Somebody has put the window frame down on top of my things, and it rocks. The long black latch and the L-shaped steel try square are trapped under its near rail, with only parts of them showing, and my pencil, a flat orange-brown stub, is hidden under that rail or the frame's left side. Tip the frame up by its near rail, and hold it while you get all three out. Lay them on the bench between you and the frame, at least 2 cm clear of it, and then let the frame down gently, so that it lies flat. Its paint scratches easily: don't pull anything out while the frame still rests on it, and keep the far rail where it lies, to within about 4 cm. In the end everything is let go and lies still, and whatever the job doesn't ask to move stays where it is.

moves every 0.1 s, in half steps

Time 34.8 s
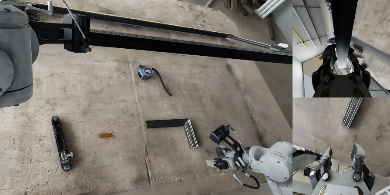C552 R625664309481594529579498561062e673620223 L462589341484558580513582444033e431591237

hold
hold
hold
hold
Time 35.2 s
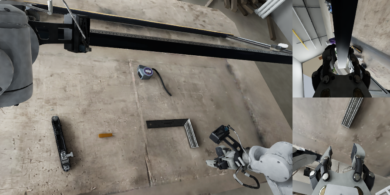C552 R625664309481594529579498561062e674620224 L463589341485558580513581443033e431590236

hold
R494502517500508500500
R489504533500514500500
R481504553500518498500e533464578
R474504566500524498500e539448602
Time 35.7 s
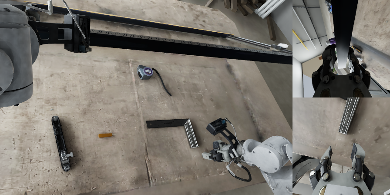C552 R622665317484594531587498550062e677617233 L463589341485558580513581443033e431590236

R487504544501514496500
R485504544500514498500
R481506555500520500500e510462582
R479502561502520500500e503466584
